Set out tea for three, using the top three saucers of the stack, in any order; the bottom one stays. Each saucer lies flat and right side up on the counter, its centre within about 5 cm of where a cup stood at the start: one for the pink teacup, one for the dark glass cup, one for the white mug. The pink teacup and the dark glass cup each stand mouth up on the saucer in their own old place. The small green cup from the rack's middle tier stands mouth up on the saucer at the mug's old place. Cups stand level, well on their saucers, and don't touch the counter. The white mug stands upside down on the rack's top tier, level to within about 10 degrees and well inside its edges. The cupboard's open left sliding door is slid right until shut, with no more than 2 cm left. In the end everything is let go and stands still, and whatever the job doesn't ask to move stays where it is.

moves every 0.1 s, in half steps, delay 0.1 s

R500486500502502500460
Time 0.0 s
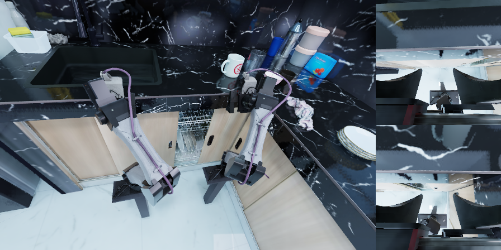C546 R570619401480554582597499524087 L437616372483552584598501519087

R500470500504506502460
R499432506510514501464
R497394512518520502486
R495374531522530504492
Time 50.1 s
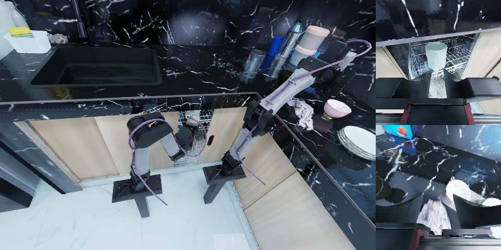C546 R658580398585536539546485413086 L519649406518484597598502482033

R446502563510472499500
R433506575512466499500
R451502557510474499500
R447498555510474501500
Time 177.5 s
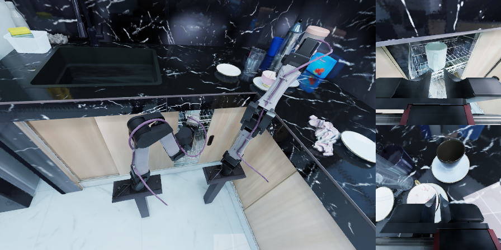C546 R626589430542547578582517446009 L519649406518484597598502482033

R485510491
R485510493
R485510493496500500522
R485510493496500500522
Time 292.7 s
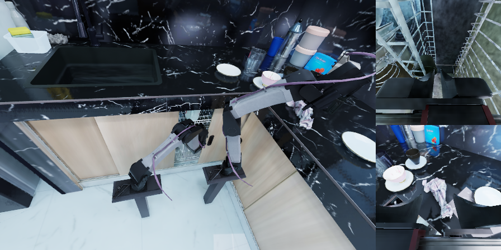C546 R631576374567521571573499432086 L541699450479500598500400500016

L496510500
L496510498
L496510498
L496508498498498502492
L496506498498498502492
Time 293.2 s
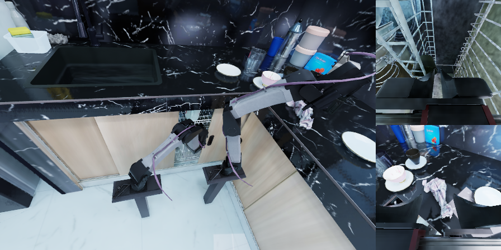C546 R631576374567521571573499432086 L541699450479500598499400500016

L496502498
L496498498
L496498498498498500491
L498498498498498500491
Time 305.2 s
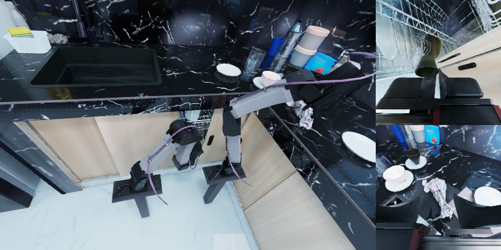C546 R631576374567521571573499432086 L540702401531521593574433490006

L500488502
L500490502
L500490502
L500490502
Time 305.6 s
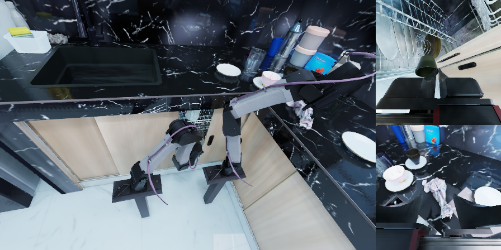C546 R631576374567521571573499432086 L540702401531521593574434490006

L500490502
L500494502
hold
hold
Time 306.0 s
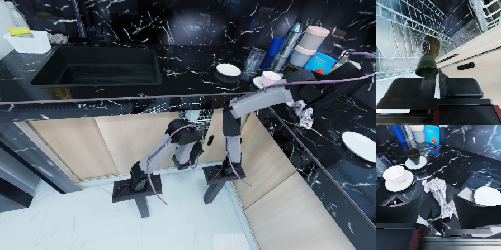C546 R631576374567521571573499432086 L540700401531520593574433490006

hold
L495488494500500498494
L491476487500502496494
L486452477499506492494
L483436469499510490494
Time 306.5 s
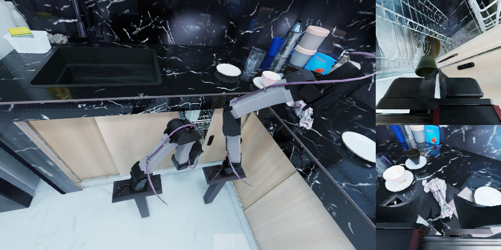C546 R631576374567521571573499432086 L538698400531520593574434490006

L487438471499512488494
L491438469499514486494
L491440463497516488494
L491438463495516486494
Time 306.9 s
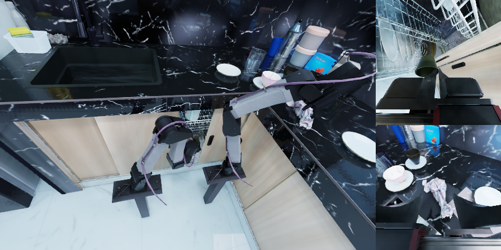C546 R631576374567521571573499432086 L534687396534519592572431487006

L492428463496516482494
L492426463496518482494
L492432463494516482494
L495428464494516480494
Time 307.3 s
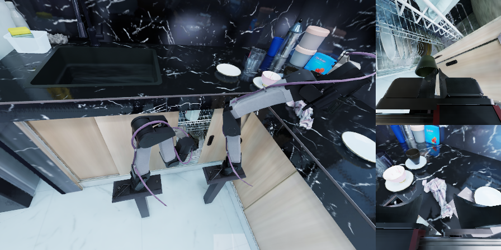C546 R631576374567521571573499432086 L530675390541518590567428484006

L493426465494514480494
L495428466494514478494
R495496509500498498500 L495424468496514478494
R489494515500494496500 L495428466494514478494
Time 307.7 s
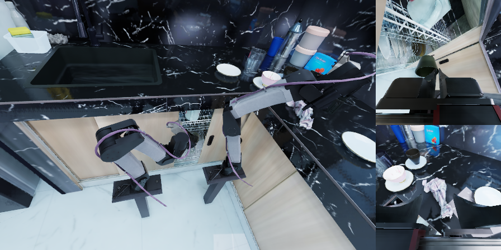C546 R630576374567521571573499432086 L526662385546516587561423481006

R490494519497492494500 L495428470494512478494
R477490536497488490500 L500418474494510476494
R465484552497484484500 L504408476492510477494
R457486554497484484500 L508394479493510472494
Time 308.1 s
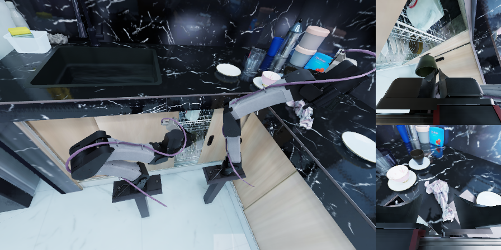C546 R629575378563519576578495437086 L522654380550517585557420482006

R451484555498484482500 L508384481495510468494
R453486557498484482500 L506388481493510470494
R459490554499486486500 L504394484493508472494
R459490552499490486500 L503390486493506472494
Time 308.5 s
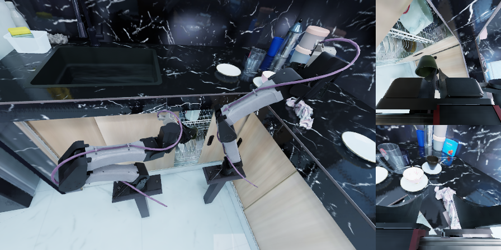C546 R620571390552512585585482450086 L520640377553514583549414483006

R458486550501490484500 L501390490491506473494
R464488546501494484500 L501392492491506473494
R464490542503496484500 L499388494489506471494
R462488540504496482500 L498394498487504473494
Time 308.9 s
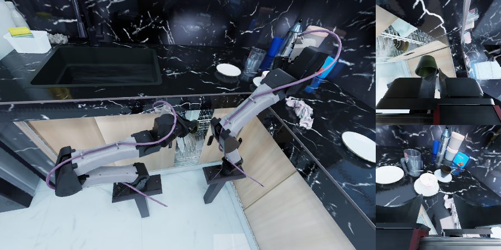C546 R609567401538507592589472465086 L518625375556511582540410485006

R463486536506498479500 L496392500487504473494
R463486532506500479500 L497392508487504473494
R461488532506500477500 L497398514485506473494
R463486530508502477500 L502404518484506475494
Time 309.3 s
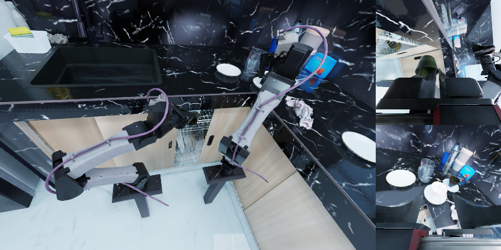C546 R597564410525499597590464476086 L515610375556510582531406490006

R462488526510504477500 L504410520482508476494
R460490522510504477500 L504410526480510476494
R458492520510504477500 L503410530480510476494
R483496508506512481500 L510434517484512479494
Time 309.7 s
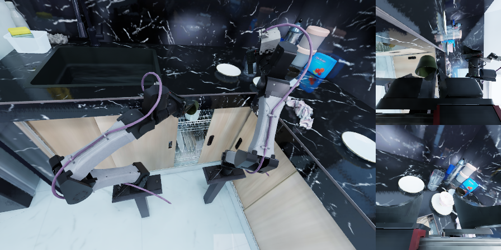C546 R584561417513489599588455484086 L512598380555512582524403499006

R480500506506512483500 L510438521484512479494
R467498507508508481500 L505436530482512480494
R449498509510502479500 L502422542480510478494
R474504504506508483500 L509442527484510481494
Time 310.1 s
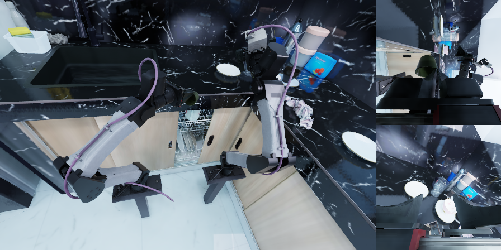C546 R574559421506482598585449485086 L510589385557515581517402507006

R474508500506508483500 L509442529484512481494
R460504498508504483500 L502442538480510484494
R440506498510500481500 L495426551482506480494
R466510499505506486500 L503446536486508483494
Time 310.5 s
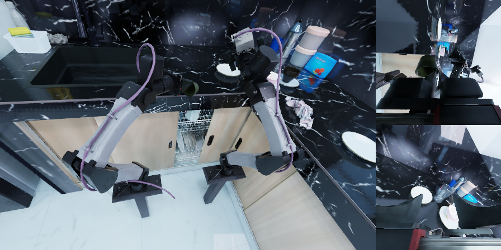C546 R564559423499474597582444486086 L508581391558519579512402515006

R468518497503508484500 L504452538484508483494
R455514492507506485500 L498448546480508484494
R435520492508500481500 L491430559480504482494
R460522498502506482500 L498450544486506483494
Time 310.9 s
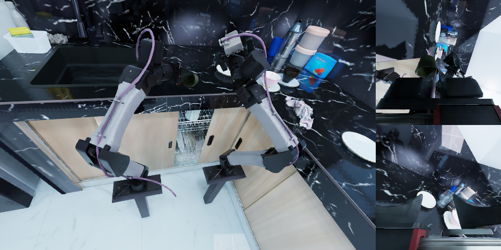C546 R554558422494467594580441485086 L507575398559525577507404525006

R459526496500506482500 L500456542486506483495
R449526489503504486500 L496454545482506484495
R432530482504500484500 L491444559482504484495
R455530492501504484500 L498462548487504485495
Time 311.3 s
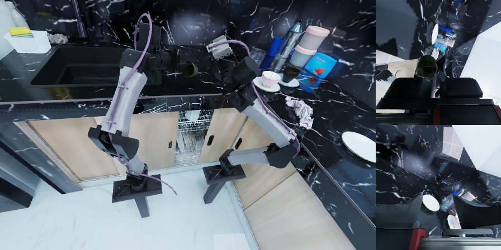C546 R543559420489462592578439484086 L505568405560529575503406534006

R455536488498504482500 L501474536491504487495
R450532477503502486500 L500478526491504489495
R437536468504498484500 L497472528491502489495
R458532480501502484500 L499482528493502491495
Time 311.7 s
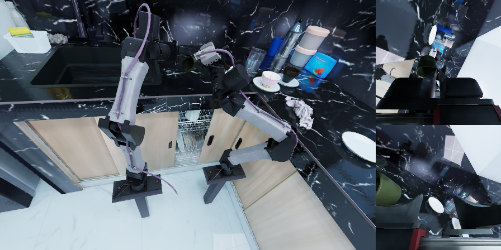C546 R533562416483459590576437485086 L504564409561530573500408538006

R460538476500504482500 L500492526495502492495
R454538464503500486500 L502498518495502492495
R446542455503498484500 L501498514495502492495
R457536470500500482500 L503498512495504492495
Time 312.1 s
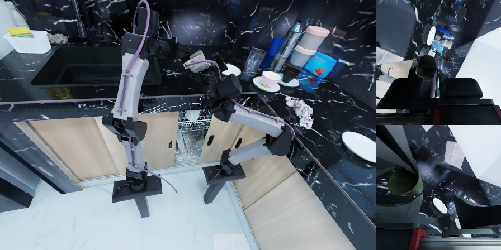C546 R525567411480457588574435485086 L504563411560531574499408539006

R459534470501498484500 L505498512495504492495
R463534469503498486500 L505500512495504494495
R467532469501498488500 L501502510
R474528474501500488500 L499500506
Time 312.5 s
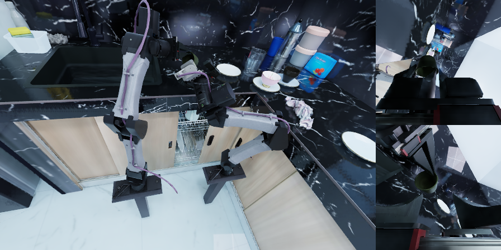C546 R517570405474456586572432487086 L504562412563530572497409541006

R478526478501502488500
R484524483499502490500
R487522487499502490500
R489520489499502492500
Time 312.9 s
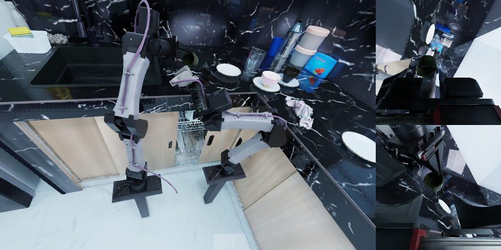C546 R514573401472455585571430487086 L504562412563530571497409541006

R489520487499500494500
R487520487499500494500
R487520487499500494500
R491516491499500494500
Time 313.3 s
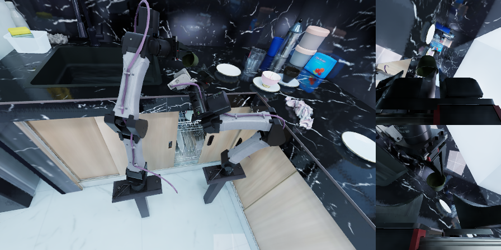C546 R512574399471455584570430487086 L504562412563530571497409541006

R493516495499502492500
R498512498
R498512498
R498512498
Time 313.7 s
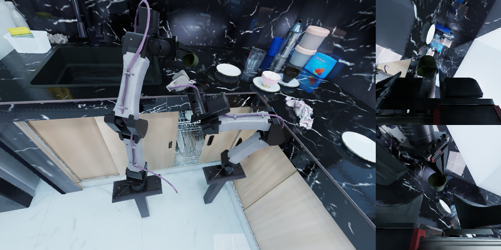C546 R511574399470455584569429486086 L504562413563530571497409541006

R498512498
R498510500
R498506500
hold
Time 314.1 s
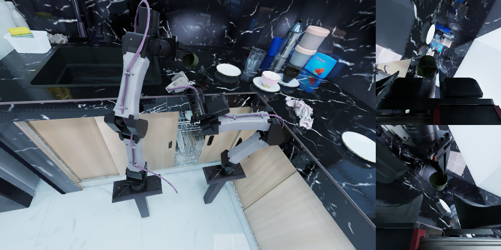C546 R511576399470456584568428486086 L504562413563530571497409541006

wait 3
R501496508
R500492518
R497482536504498498500
R500468548506498503500
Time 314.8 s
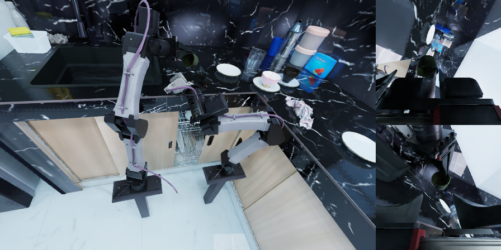C546 R510577400469458585564424486086 L504562413563530572497409541006

R503458534507494511500
R503446528508490517500
R496446526507490513500
R496450526507492513500
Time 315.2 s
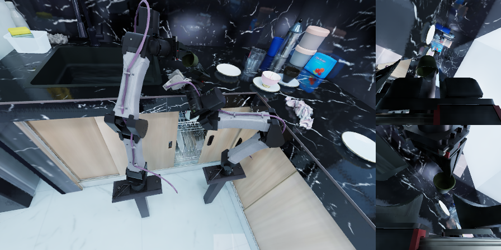C546 R510577407468458585561422485086 L504562413563530572497409541006

R494452521507492513500
R494456519505492512500
R496458516505494510500
R497456516505494512500
